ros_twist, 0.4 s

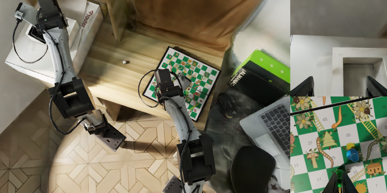R 296 75 110, 33 -1 -94, -1 -100 1, 7. L 140 620 312, -21 72 -67, 94 33 6, 59. Camera 4 -3 1170, 20 16 -97, 62 -79 0

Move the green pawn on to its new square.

right_twist: {linear: {x: -0.007, y: 0.005, z: 0.000}, angular: {x: 0.00, y: 0.00, z: 0.02}}
right_gripper: {position: 0.002}
left_twist: {linear: {x: 0.001, y: -0.001, z: -0.003}, angular: {x: -0.01, y: 0.00, z: 0.00}}
left_gripper: {position: 0.060}
